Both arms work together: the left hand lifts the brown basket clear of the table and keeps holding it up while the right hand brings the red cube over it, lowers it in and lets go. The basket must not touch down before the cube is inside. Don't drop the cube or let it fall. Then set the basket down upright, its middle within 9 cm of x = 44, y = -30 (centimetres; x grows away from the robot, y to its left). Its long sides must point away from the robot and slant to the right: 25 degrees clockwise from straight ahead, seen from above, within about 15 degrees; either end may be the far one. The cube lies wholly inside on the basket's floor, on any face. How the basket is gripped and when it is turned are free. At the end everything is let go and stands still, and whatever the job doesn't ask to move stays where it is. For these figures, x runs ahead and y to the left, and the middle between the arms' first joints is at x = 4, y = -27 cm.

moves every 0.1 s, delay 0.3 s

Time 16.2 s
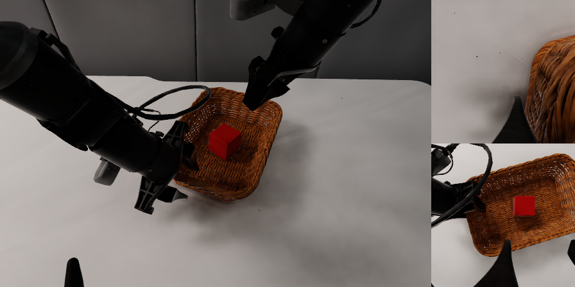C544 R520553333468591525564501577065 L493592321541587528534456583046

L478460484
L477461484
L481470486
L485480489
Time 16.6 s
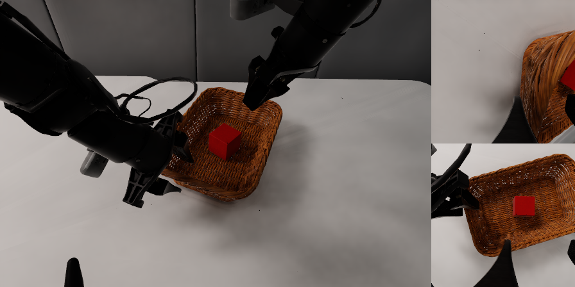C544 R520553333468591525564501577065 L490583319542586529534455583046

L490490493
L494496495
L496499497
L497500498
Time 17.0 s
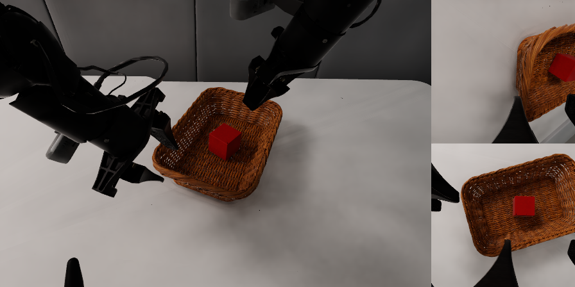C544 R520553333468591525564501577065 L485573315542586528535456583046

L497500498
L497500498
L498500499
L498500500
L499500500
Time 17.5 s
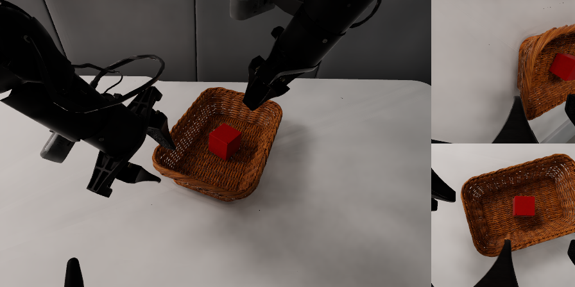C544 R520553333468591525564501577065 L484573314542586528535456583046

hold
hold
hold
hold
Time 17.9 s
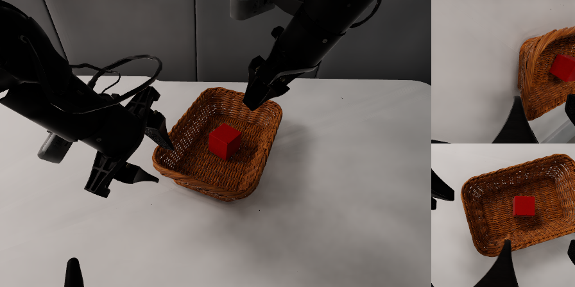C544 R520553333468591525564501577065 L484573314542586528534456583046

hold
hold
hold
hold
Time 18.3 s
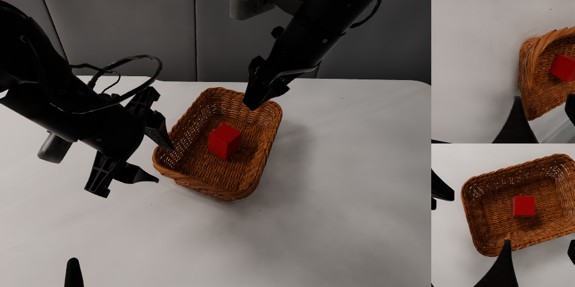C544 R520553333468591525564501577065 L484573314542586528534456583046

hold
hold
hold
hold
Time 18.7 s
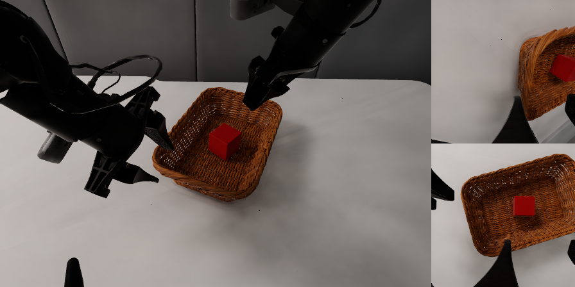C544 R520553333468591525564501577065 L484573314542586528534456583046

hold
hold
hold
hold
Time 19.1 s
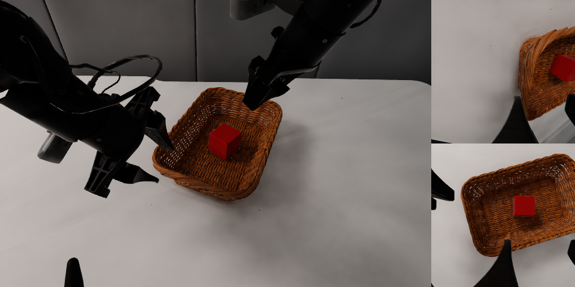C544 R520553333468591525564501577065 L484573314542586528534456583046

done
